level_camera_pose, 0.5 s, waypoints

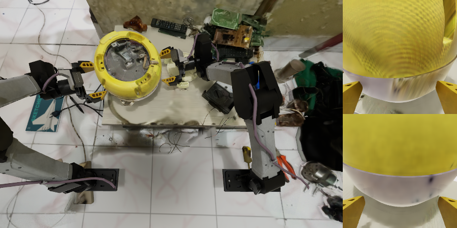R -38 566 355, -98 8 -17, -18 -22 96, 94. L -278 525 281, 91 20 36, 31 24 -92, 94. Camera 644, 0 96 27, 100 0 0
R490641339402508483482478596094 L431631320591520536531524408094

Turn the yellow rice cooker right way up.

R493640340402504479478480596094 L430633318590510542538525411094
